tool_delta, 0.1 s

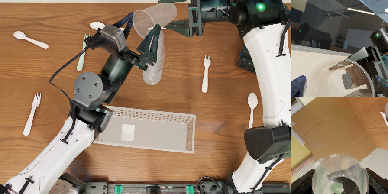R 51 506 389, -94 31 14, 17 79 -59, 54. L 0 478 338, 51 -35 79, 76 -26 -60, 73. Camera 904, 1 94 33, 100 -1 0

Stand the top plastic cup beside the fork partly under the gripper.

R500500500500500500499 L500500500500500500498
